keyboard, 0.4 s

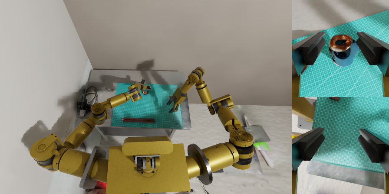R 192 1099 547, -25 97 -5, -17 0 99, 61. L 2 1155 804, 24 78 58, 93 0 -38, 56. Camera 1252, 0 86 51, 100 0 0

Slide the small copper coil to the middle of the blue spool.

R> z2 L> a1 r1 w2 z2
